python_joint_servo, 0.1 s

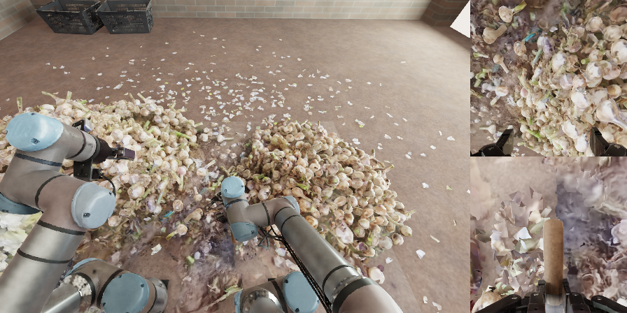R joints 105 -104 139 -124 -90 10, 272 -58 78, 0 0 -100, -9 100 0, 21. L joints 71 -127 113 -103 -81 -16, 371 325 415, 49 -1 -87, 1 100 -1, 88. Camera -67 -54 964, 63 -2 -78, -2 -100 1
right.servo_j([1.834, -1.819, 2.426, -2.172, -1.565, 0.180])
right.gripper.move(0.021)
left.servo_j([1.241, -2.222, 1.963, -1.793, -1.420, -0.277])
left.gripper.move(0.088)

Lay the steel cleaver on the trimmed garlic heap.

right.servo_j([1.636, -1.855, 2.206, -1.916, -1.566, 0.117])
right.gripper.move(0.000)
